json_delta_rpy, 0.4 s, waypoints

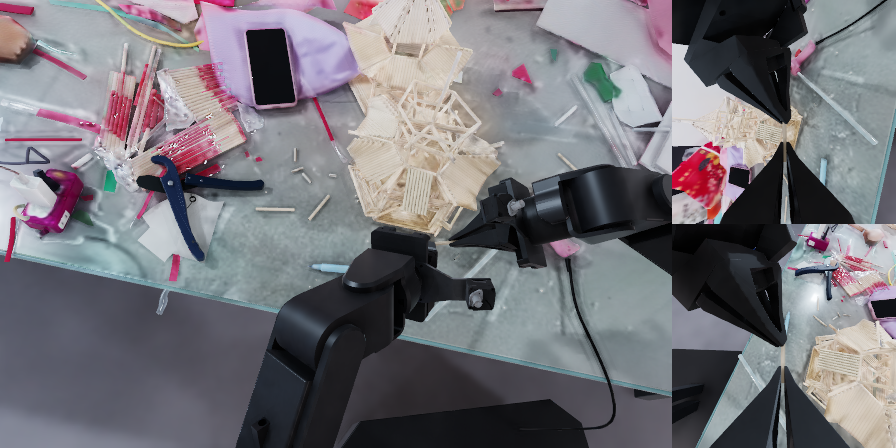R 368 158 160, 9 71 -70, 99 1 14, 3. L 360 203 163, 57 -61 -56, -71 -1 -71, 3. Camera 152 368 699, 42 -9 -90, -10 -99 5

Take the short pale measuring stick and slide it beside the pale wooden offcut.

{"right": {"position": {"x": -0.9, "y": 1.2, "z": 1.3}, "rotation": {"roll": 0.1, "pitch": 0.0, "yaw": -0.1}, "grip": 0.00}, "left": {"position": {"x": -0.3, "y": -0.4, "z": 0.1}, "rotation": {"roll": 0.0, "pitch": 0.3, "yaw": -0.2}, "grip": 0.22}}
